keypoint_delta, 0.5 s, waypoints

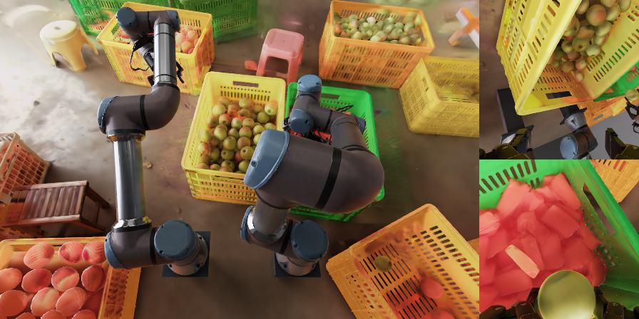R 295 896 597, 19 97 -12, -58 1 -82, 62. L -261 807 815, 55 49 -67, 83 -44 36, 87. Camera 1305, 1 86 51, 100 -2 0

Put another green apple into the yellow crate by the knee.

R744500390455503430476497526 L500500500503498502496502498
